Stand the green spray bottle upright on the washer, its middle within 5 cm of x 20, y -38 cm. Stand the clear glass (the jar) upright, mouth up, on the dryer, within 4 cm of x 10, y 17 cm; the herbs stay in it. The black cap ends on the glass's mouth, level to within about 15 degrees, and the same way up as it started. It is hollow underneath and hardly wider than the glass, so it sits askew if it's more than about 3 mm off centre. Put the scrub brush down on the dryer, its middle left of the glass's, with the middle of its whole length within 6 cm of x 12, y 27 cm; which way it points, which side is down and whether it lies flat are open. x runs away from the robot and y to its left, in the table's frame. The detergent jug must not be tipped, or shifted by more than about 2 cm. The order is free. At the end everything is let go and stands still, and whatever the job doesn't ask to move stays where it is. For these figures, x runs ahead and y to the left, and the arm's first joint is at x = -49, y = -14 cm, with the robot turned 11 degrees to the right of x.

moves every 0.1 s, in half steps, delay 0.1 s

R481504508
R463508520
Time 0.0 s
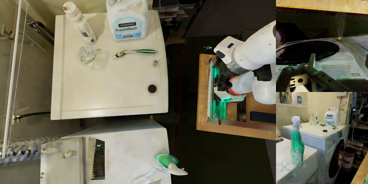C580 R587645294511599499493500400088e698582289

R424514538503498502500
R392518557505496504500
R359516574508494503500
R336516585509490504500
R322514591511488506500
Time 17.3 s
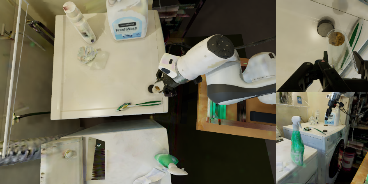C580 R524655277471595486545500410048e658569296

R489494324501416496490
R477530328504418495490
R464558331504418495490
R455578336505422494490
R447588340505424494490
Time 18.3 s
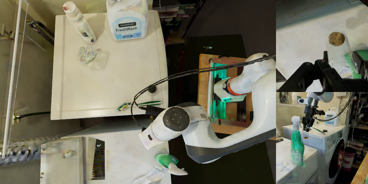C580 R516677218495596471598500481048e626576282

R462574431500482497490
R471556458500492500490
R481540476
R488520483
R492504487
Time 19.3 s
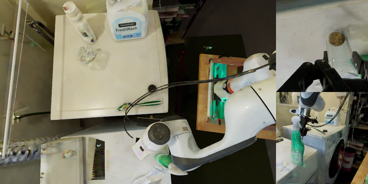C580 R512689210497596471599500488048e614582276

R498500493
hold
hold
hold
hold
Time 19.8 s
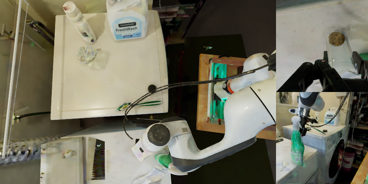C580 R512689209497596471599500489048e614583275

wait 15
R502504501
R502510501
R502510501
R502516501
R502522501
R502524501
R500526500
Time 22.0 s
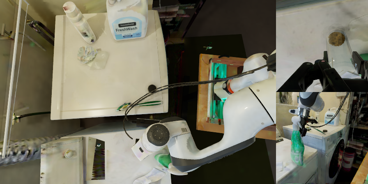C580 R512691209498596471599499488048e613583275

R500528500
R497524500
R496524499
R496526499
R493524500
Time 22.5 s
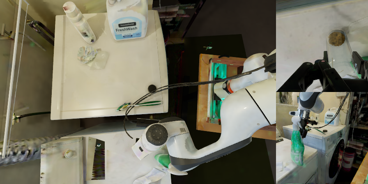C580 R512693209499596472599498488048e613584275

R494522501
R494522501
R496522502
R496522502
R496522502
R500500500500500500490
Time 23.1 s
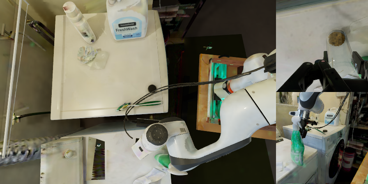C580 R512693209498596471599498487048e612584275

hold
hold
hold
R500500500500500500527
R500500500500500500527
R500500500500500500527
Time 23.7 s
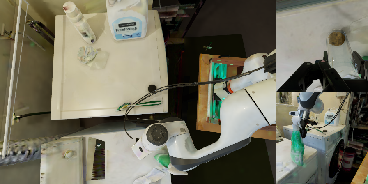C580 R512693209498596471599498487055e612584275

R500500500500500500519
R499480504500500500510
R500460507
R500420513
R506386519
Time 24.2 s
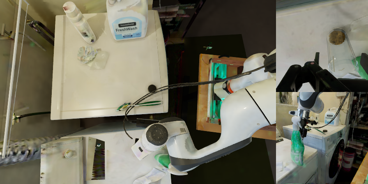C580 R511690209498595470599498487074e614583276

R508350526500524500506
R513328532499548502506
R520328533499570504508
R530338533499584504500
R545360526499592504507
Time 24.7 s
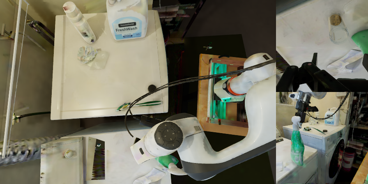C580 R510664211489594469593499464082e623577280

R556378519499596504500
R568398503498598506500
R574410491498598509500
R583434472498594509500
R568460476500570507500
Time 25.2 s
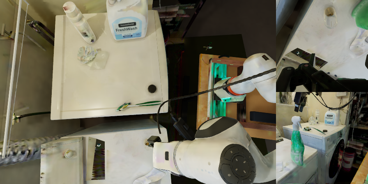C580 R518641210471594480556500417088e639571285

R574472465500570507500
R578484456501574508500
R562492464502558507500
R574490448502562507500
R568490449502558507500
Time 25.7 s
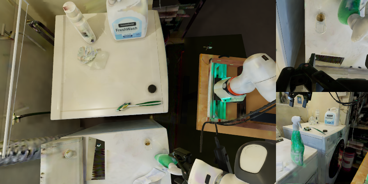C580 R534636200462592496511501401088e647570284

R570490443502554507500
R558498443501538506500
R540506450502524504500
R513518470503514502500
R492524484503508502500
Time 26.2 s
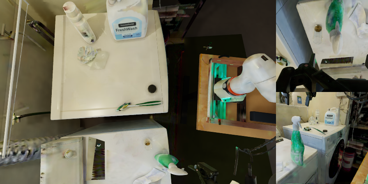C580 R546636191459591506487501401088e647570282

R486520492
R486512495
R489504494
R490498493
R492498494
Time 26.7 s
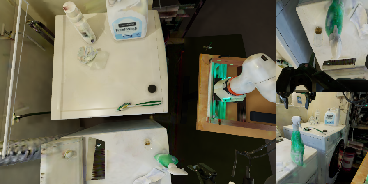C580 R545638191459591507485502401088e646571281

R495500494
R496502495
R498502496
hold
hold
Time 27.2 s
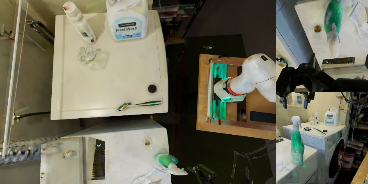C580 R544638189458591508486502401088e645571280

hold
R502498504
R502498504
R502500504
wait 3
R495518504501500498493
R486536505501502498493
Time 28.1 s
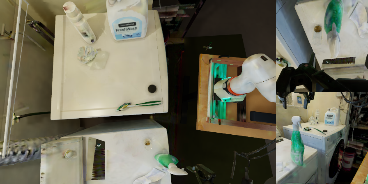C580 R544638190459591508485502401086e644571280

R476560505500504500486
R468578506500504500492
R466582502497502500488
R466578502497500500495
R469564502496500502493
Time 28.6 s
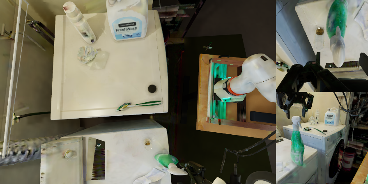C580 R540649191460591511483504402067e640572278

R472554501
R480536500495500504460
R488522499496500502460
R494512498496498502460
R494506498496498502460
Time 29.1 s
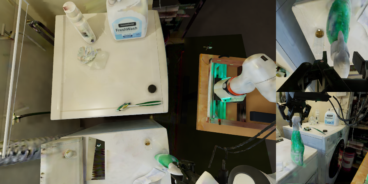C580 R537656192460591511482504402040e637573277

R494504498495498504460
R494504498495498504468
R496504499496498502468
R499504502496500502468
R502504501
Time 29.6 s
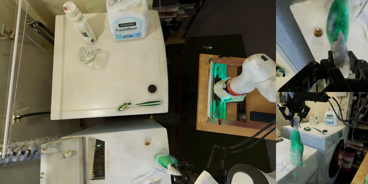C580 R536656191459591509483503401032e637573277

R504504501
R504504501
R504504501
R504504501
R504484501
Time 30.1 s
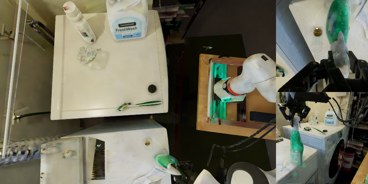C580 R536656191459591509483502401032e638573278

R504464501
R511428518
R520392537
R531360576
R540336610
R539334642502494501490
